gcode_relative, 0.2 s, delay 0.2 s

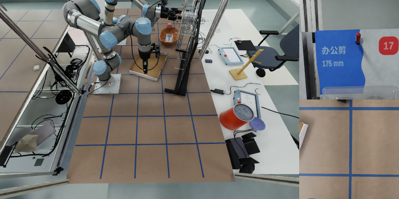R 402 -504 357, 0 0 -100, 1 -100 0, 88. L 697 -49 483, 97 -25 -1, -25 -97 0, 82. Camera 433 -1113 997, -1 48 -87, 100 -1 -1

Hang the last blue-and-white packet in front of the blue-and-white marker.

T2 G91 G1 X1.3 Y-0.5 Z-0.1 A0.0 B0.0 C-0.3 S41.7
